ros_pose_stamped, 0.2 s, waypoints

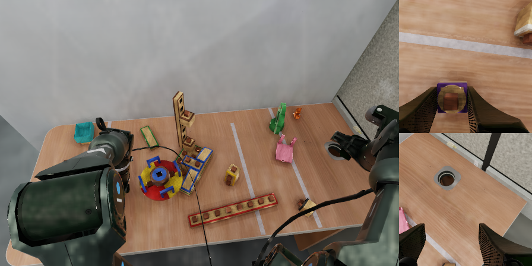R 195 -367 197, 36 -39 -85, -75 -67 -1, 56. L 251 237 42, -4 26 -96, 99 17 0, 30. Camera -31 33 657, 59 -6 -80, -10 -100 0
right_pose: {position: {x: 0.1945, y: -0.3675, z: 0.1969}, orientation: {x: 0.877, y: -0.394, z: 0.253, w: 0.110}}
right_gripper: {position: 0.0560}
left_pose: {position: {x: 0.2505, y: 0.2370, z: 0.0423}, orientation: {x: -0.640, y: -0.757, z: -0.087, w: 0.103}}
left_gripper: {position: 0.0303}

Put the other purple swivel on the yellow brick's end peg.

right_pose: {position: {x: 0.1947, y: -0.3676, z: 0.1972}, orientation: {x: 0.877, y: -0.394, z: 0.254, w: 0.108}}
right_gripper: {position: 0.0565}
left_pose: {position: {x: 0.2730, y: 0.1969, z: 0.1480}, orientation: {x: -0.762, y: -0.634, z: -0.132, w: 0.026}}
left_gripper: {position: 0.0000}
